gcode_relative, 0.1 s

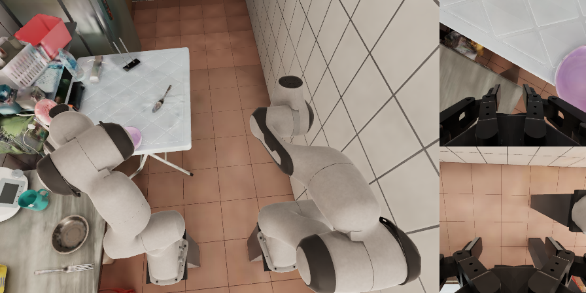R 319 -245 307, -5 -1 -100, -100 -3 5, 85. L 469 593 154, 10 14 -99, 48 -87 -7, 32. Camera -146 4 1164, 48 -3 -88, -10 -100 -2

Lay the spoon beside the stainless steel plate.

T2 G91 G1 X24.4 Y-15.1 Z-3.2 A0.2 B-0.4 C-4.0 S32.0
